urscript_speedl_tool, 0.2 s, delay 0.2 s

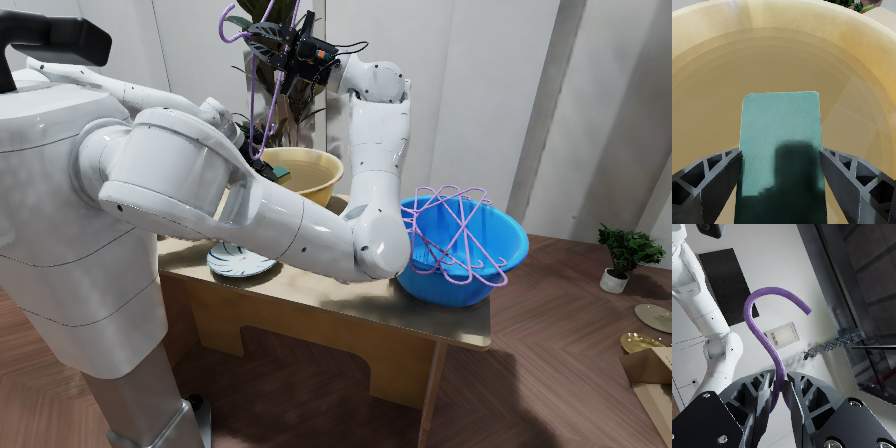R -152 57 757, -93 -34 13, 36 -87 34, 13. L -204 466 1057, 49 79 38, 61 0 -79, 58. Camera 637, 0 51 86, 100 0 0

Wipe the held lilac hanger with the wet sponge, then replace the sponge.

speedl(in_tool([0.014, -0.001, 0.006, 0.04, 0.02, -0.03]), a=5) # right
rq_move(255) # right
speedl(in_tool([-0.004, -0.001, 0.010, -0.07, 0.11, -0.03]), a=5) # left
rq_move(200) # left
